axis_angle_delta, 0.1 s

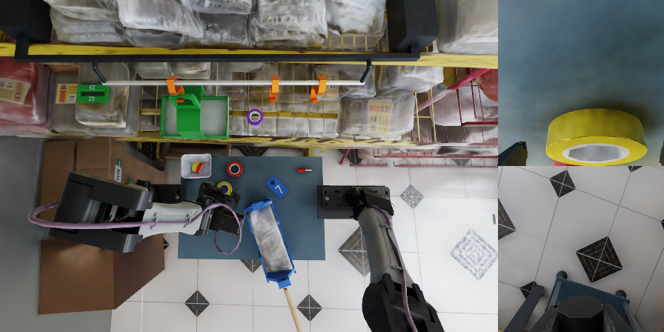R -483 -176 101, -25 -9 -96, -33 94 -1, 22. L 24 92 -39, 43 -16 -89, 33 94 -1, 73. Camera 0 -4 775, 13 2 -99, 1 -100 -2

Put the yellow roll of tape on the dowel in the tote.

right rotation: 0.56 0.25 -0.79 0.1; gripper: 2.0
left position: 0.0 0.0 -0.1; rotation: 0.51 0.40 -0.76 0.6; gripper: 7.2
